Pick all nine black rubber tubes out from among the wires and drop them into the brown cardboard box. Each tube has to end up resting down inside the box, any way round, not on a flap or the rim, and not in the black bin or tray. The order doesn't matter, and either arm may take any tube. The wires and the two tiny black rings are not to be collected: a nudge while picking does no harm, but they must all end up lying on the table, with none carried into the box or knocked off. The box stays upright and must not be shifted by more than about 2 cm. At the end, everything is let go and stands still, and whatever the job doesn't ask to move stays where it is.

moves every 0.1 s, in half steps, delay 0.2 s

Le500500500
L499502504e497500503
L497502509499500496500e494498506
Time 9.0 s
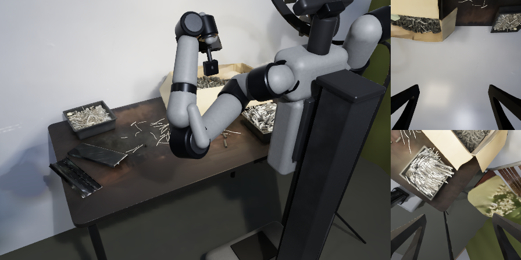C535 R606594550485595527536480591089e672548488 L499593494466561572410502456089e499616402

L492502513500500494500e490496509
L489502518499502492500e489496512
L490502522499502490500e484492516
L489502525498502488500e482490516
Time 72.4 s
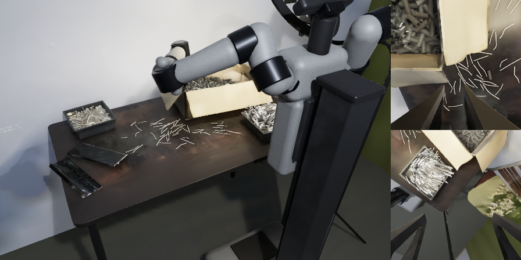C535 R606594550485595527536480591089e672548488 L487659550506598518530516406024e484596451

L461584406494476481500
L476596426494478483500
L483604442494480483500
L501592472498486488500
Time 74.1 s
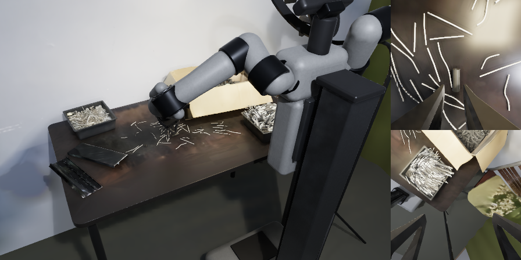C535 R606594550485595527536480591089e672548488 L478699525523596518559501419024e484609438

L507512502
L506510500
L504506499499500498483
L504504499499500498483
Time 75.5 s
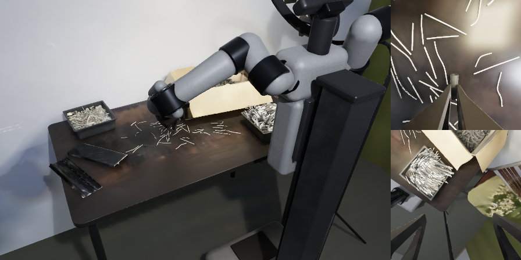C535 R606594550485595527536480591089e672548488 L478695523524595518559500419007e484606437

L499494498
L507502496
L507502496
L507500496
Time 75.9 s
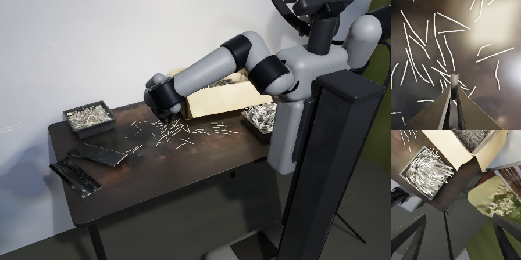C535 R606594550485595527536480591089e672548488 L474688523522596519559502419007e483601435

L505500496
hold
hold
hold
L497472499501502502500
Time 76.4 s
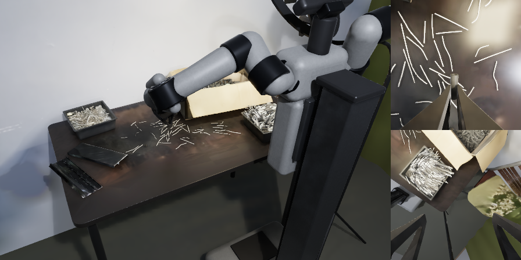C535 R606594550485595527536480591089e672548488 L475689523523596518559501419007e483600435

L492446496
L496420514503514510500
L496398539506524517500
L522394573509534522500
L541404594510538524500
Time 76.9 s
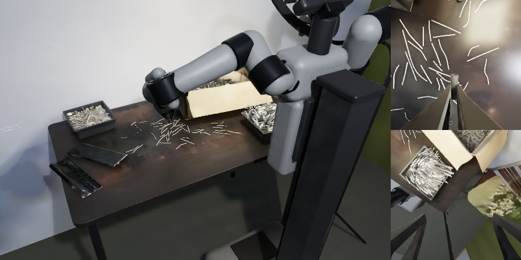C535 R606594550485595527536480591089e672548488 L476679523522596515554501416007e482596434

L561422609509542522500
L562434614507542523500
L564452620510544524500
L563464622510544524500
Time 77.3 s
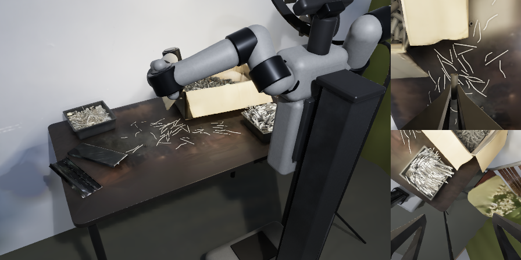C535 R606594550485595527536480591089e672548488 L485662541511598515528512405007e483594444

L567490621507544523500
L567508623507542523500
L559534603506536519500
L551554584505532515500
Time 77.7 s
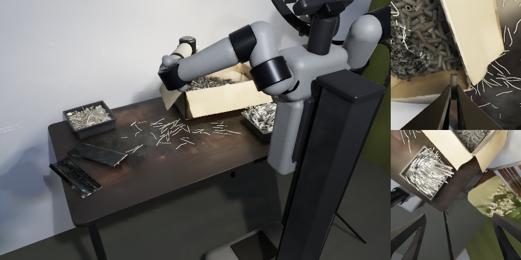C535 R606594550485595527536480591089e672548488 L496658564499598519496519402007e488600463

L534558558506524513500
L521552537505518509500
L510530518503510503518
L500514506501502502518
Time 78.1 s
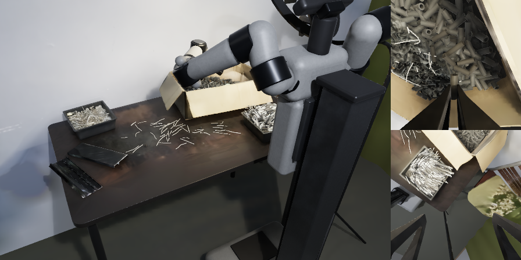C535 R606594550485595527536480591089e672548488 L505667580492597523474520406007e497605477

L497502505503502501512
L495500504
L495500504
L495498504
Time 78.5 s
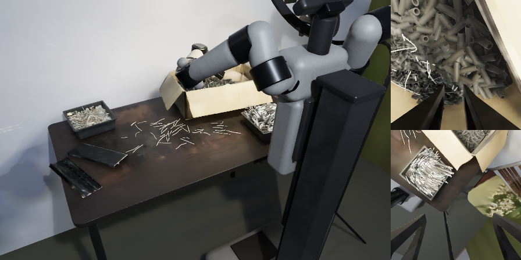C535 R606594550485595527536480591089e672548488 L506671580492597523472520406024e498607479

L496498506
L495498504
hold
hold
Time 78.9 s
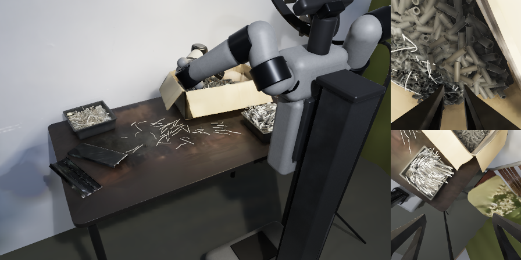C535 R606594550485595527536480591089e672548488 L505671580492597523472520406025e498607479

hold
L504472492502508506523
L510444484503514510523
L522422459505526515513
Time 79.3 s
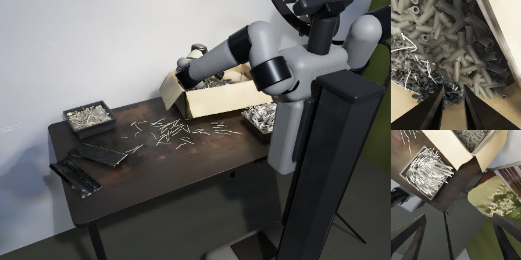C535 R606594550485595527536480591089e672548488 L506671580492597523471520407029e498606478

L527418434504532520500
L536466404504536524500
L539510388504538526500
L542552390506540523500
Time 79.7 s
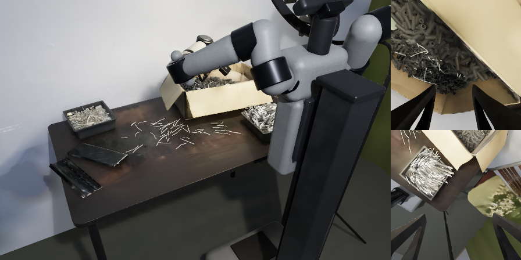C535 R606594550485595527536480591089e672548488 L512656572486594531450520416047e492598470

L536566398507540523500
L535578409507540523500
L538586416506540523500
L529598442505536522500
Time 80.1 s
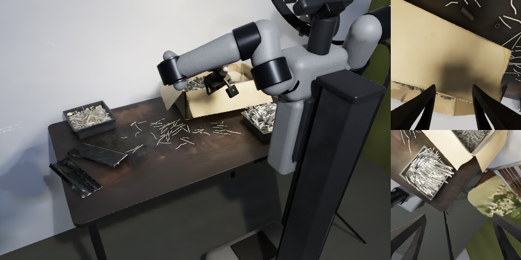C535 R606594550485595527536480591089e672548488 L521666551480589541424512437047e487595456

L522604463506534517500e507558489
L503592497504522511500e510560505
L495580516500512506500
L497554528501506502500
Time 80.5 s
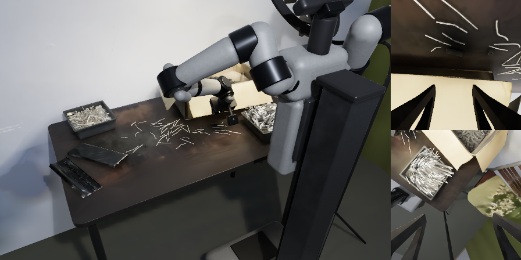C535 R606594550485595527536480591089e672548488 L526686541479584550409501459047e487601452

L497534530
L499518517
L500506506
L504502499
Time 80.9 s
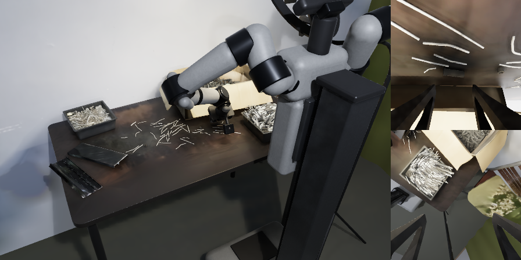C535 R606594550485595527536480591089e672548488 L524696545479583551407500462047e489609456

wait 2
L501512504
L499520509
L497520511
L497516509
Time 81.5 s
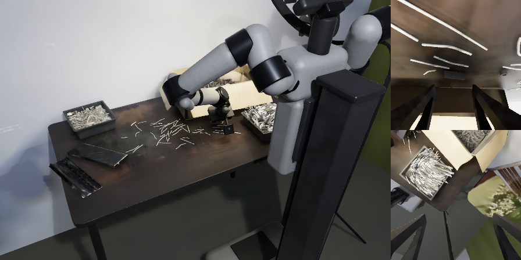C535 R606594550485595527536480591089e672548488 L524698546479583551407500463047e490610456

L497512511
L497512509
L498506507
L499504504
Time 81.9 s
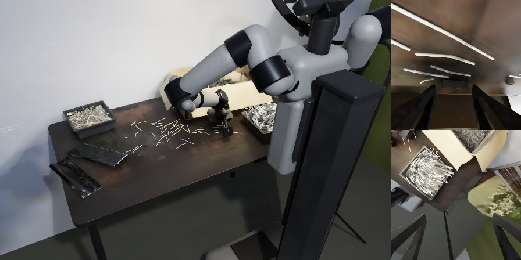C535 R606594550485595527536480591089e672548488 L524701548479583551407500463047e491613458

L499502503500500500481
L499500503500500500481
L499500503500500500490
L497500503
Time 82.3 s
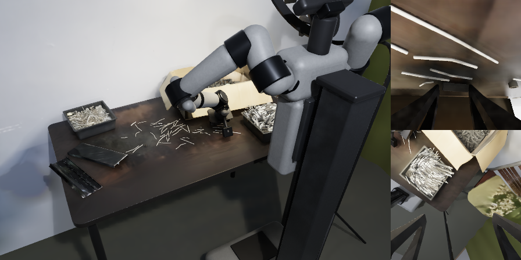C535 R606594550485595527536480591089e672548488 L524702548479583551407500463038e492613458

L498500501
hold
L500500500500500500507
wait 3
L504478486
L508456474
L509428470497494497500
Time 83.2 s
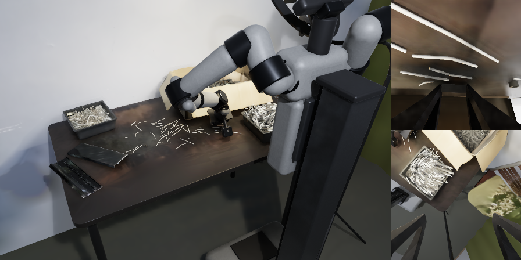C535 R606594550485595527536480591089e672548488 L524702548480583551407500463031e491612458

L498406480494490496500
L489384504492488494500
L482374523489488493500
L474374544489486491500
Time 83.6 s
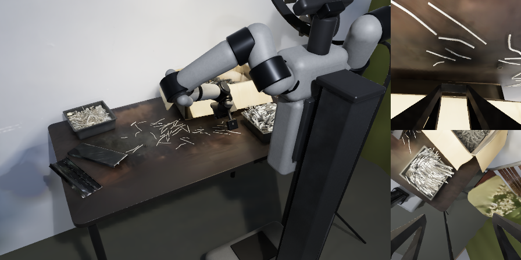C535 R606594550485595527536480591089e672548488 L528691543482586548408503461031e488606454

L474384555489486491500
L467408574489488491500
L466426589486488490500
L464470602486486490500
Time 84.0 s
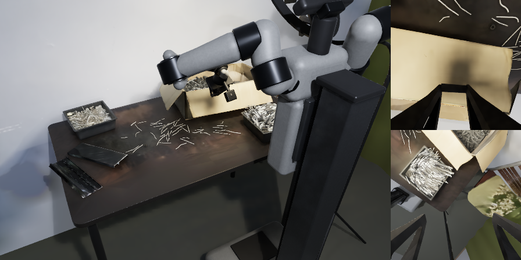C535 R606594550485595527536480591089e672548488 L522664552485591538413507450031e488593459

L468506607488488489500e549536598
L480542588490492489500e554548590
L493570563488494489500
L501570542491496492500
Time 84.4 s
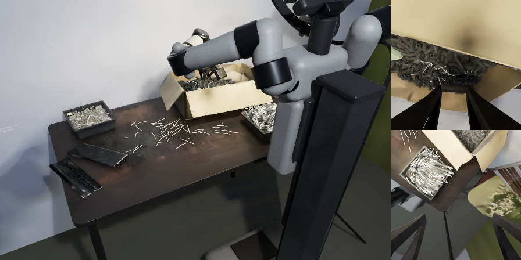C535 R606594550485595527536480591089e672548488 L512657574488595530419508441031e494595475

L505552536496496493500
L509526520499500496518
L509510508499500498518
L505498503500502500511
